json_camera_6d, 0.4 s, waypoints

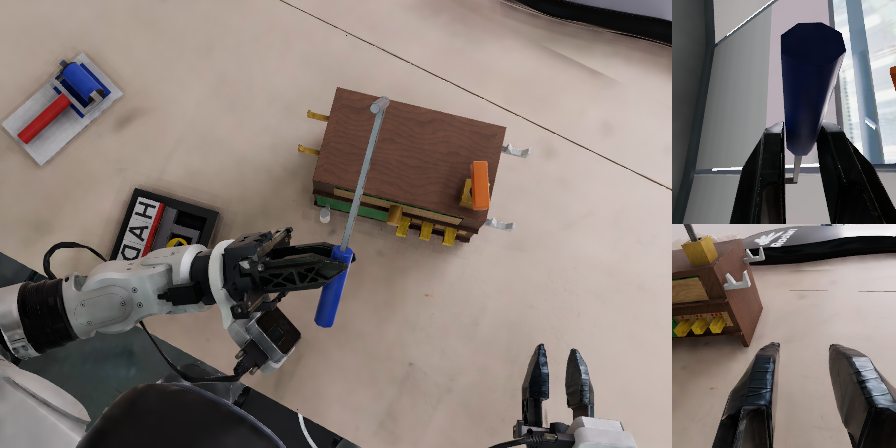R 205 128 725, 9 -92 38, 98 15 15, 30. L 1 32 638, 90 -12 -41, 35 -35 87, 16. Camera 832, 0 -19 -98
{"right": {"position": [0.205, 0.128, 0.725], "rotation": [0.195, -0.354, -0.915, 0.977, 0.154, 0.149], "gripper": 0.030}, "left": {"position": [0.001, 0.032, 0.638], "rotation": [0.250, 0.929, 0.273, 0.350, -0.350, 0.869], "gripper": 0.016}}

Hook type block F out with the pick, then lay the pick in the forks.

{"right": {"position": [0.143, 0.109, 0.745], "rotation": [0.361, -0.328, -0.873, 0.923, -0.006, 0.384], "gripper": 0.030}, "left": {"position": [0.001, 0.032, 0.638], "rotation": [0.250, 0.929, 0.273, 0.351, -0.349, 0.869], "gripper": 0.000}}
